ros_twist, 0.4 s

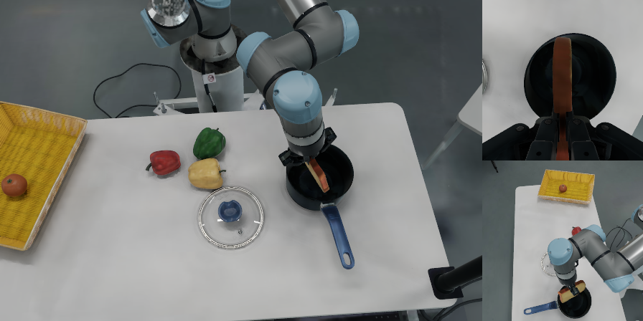R 370 463 183, -21 11 -97, -76 61 24, 8. Camera 826 532 994, -41 -23 -88, -45 89 -2

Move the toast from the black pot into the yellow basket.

twist: {linear: {x: 0.014, y: -0.044, z: 0.021}, angular: {x: -0.11, y: -0.11, z: -0.08}}
gripper: {position: 0.000}
